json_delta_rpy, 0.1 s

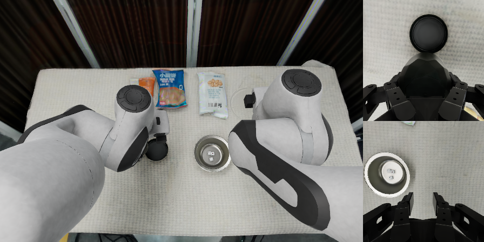R 480 -155 165, -2 0 -100, 17 -98 0, 33. L 464 197 98, 2 14 -99, -96 -26 -6, 67. Camera 216 33 883, 40 3 -92, 11 -99 1

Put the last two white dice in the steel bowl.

{"right": {"position": {"x": 0.6, "y": -1.3, "z": 0.3}}, "left": {"position": {"x": 0.6, "y": -7.0, "z": -2.7}, "rotation": {"roll": 0.4, "pitch": -0.1, "yaw": 0.0}, "grip": 0.62}}
